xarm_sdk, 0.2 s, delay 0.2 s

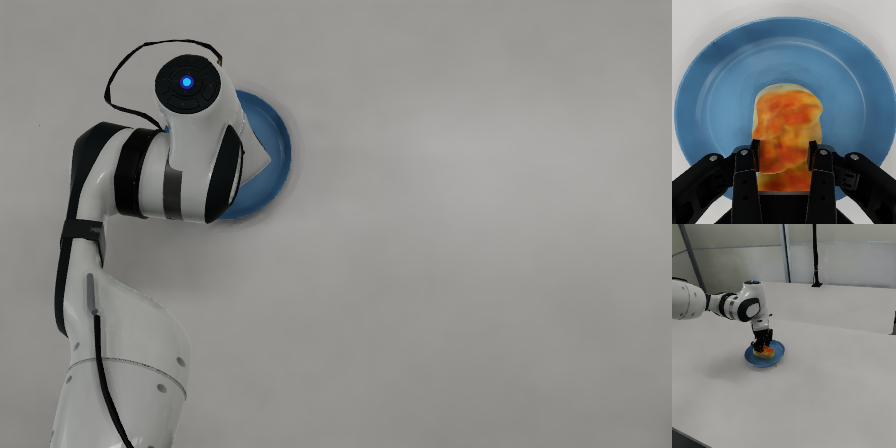R 685 8 32, 0 2 -100, -100 2 1, 41. Camera 464 -177 1195, 11 1 -99, 8 -100 0
arm.set_servo_cartesian([685.0, 8.4, 31.5, 179.7, 1.3, -91.4])
arm.set_gripper_position(401)

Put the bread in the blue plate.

arm.set_servo_cartesian([684.1, 8.0, 35.5, 179.9, -0.2, -92.3])
arm.set_gripper_position(21)
